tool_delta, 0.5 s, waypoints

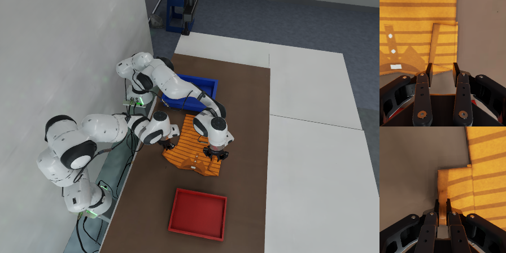R -140 1243 631, 0 100 -1, 86 -1 -50, 12. L 150 1163 522, 5 100 -5, 96 -6 -26, 35. Camera 1270, 1 84 54, 100 -1 0

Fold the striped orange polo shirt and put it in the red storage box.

R507535433501501500489 L495560478481486489499
